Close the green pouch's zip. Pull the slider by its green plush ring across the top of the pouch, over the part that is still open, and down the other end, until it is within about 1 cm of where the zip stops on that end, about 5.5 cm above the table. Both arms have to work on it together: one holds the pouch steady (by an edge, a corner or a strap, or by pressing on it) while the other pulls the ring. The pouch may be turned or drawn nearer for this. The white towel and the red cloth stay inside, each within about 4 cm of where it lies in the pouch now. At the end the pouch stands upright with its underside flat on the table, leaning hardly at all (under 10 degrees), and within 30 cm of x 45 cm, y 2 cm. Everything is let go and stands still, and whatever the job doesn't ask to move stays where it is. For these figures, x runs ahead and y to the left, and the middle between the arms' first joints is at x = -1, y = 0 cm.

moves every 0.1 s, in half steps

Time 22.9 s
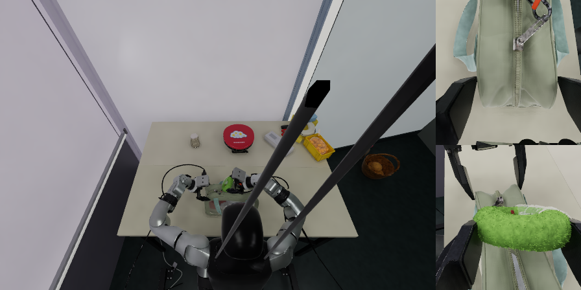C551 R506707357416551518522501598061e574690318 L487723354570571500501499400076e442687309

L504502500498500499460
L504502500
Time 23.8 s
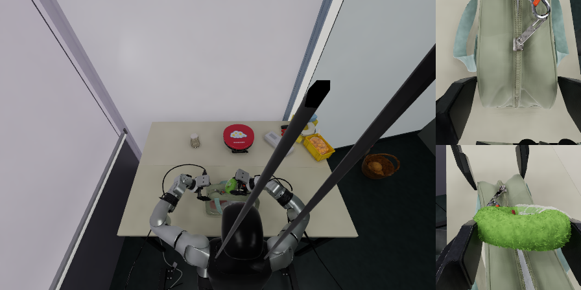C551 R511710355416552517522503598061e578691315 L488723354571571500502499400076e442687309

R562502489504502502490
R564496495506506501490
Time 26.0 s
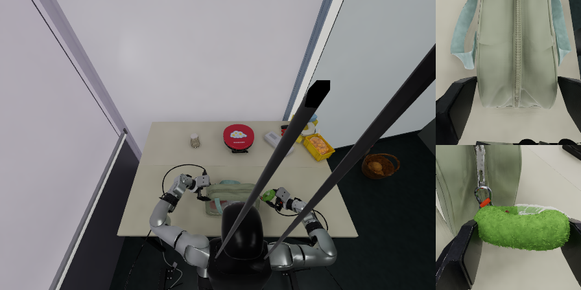C551 R559733354431544558560489579061e592696284 L488723354571571500501499400076e442687309

R516568499513514491490
R519564498511512490490
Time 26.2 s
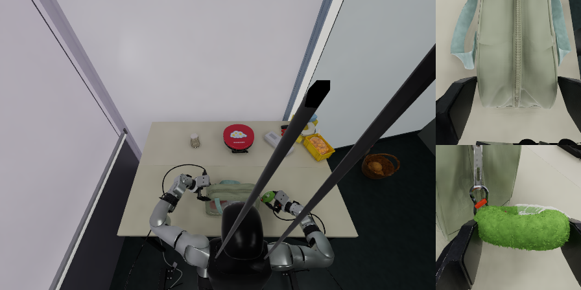C551 R560738354434542562563485576061e591700283 L488723354571571500501499400076e442687309

R520564496511512492490
R523560493508510493490
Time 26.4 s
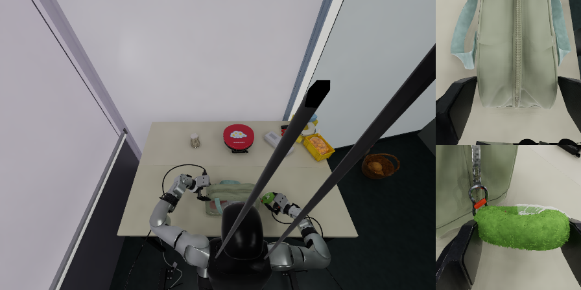C551 R561743355437540566565482574061e590704283 L488723354571571500501499400076e442687309

R528554493506510492490
R526544492503508493490
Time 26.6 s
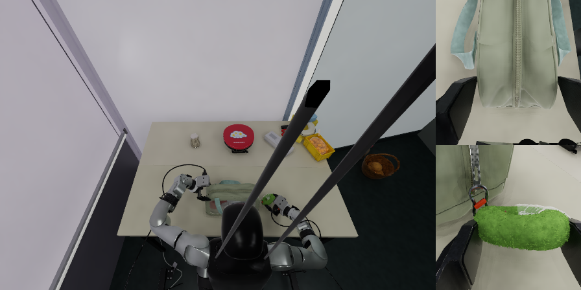C551 R561745355438539568566480572061e588706283 L488723354571571500501499400076e442687309

R524536491502506492490
R522532490501506494490
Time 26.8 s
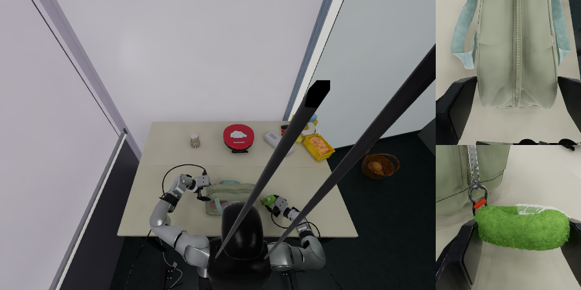C551 R563748355439538570567478571061e587708283 L488723354571571500501499400076e442687309

R521528492500504496490
R523524493
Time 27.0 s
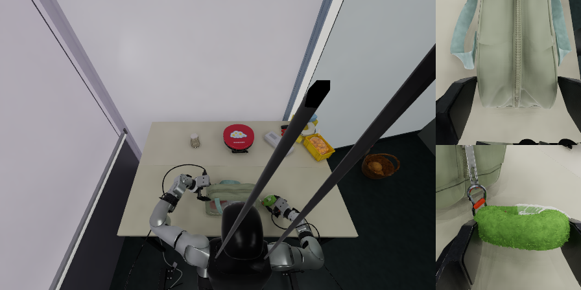C551 R564749355440537571568476569061e586710283 L488723354571571500501499400076e442687309

R523522493497504496490
R524522491497504496490
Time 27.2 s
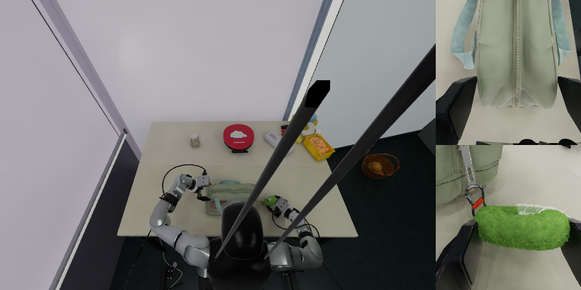C551 R565750355440536572568476569061e586710283 L488723354571571500501499400076e442687309

R524520491
R521516492
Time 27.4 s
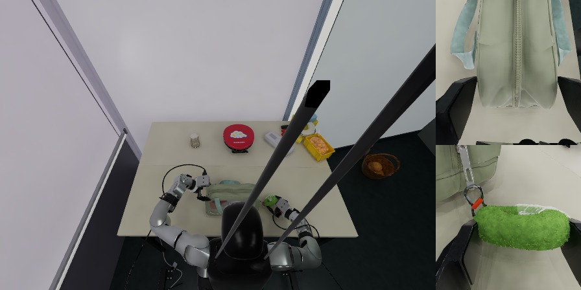C551 R565751355440536572568476569061e585711284 L488723354571571500501499400076e442687309

R518514491495502496490
R513512491495502496490
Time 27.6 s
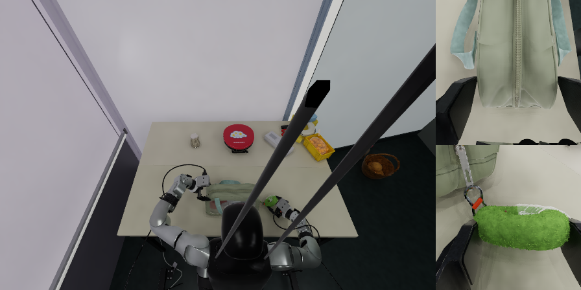C551 R566751355440536572568476569061e585711284 L488723354571571500501499400076e442687309

R511510492
R510510493
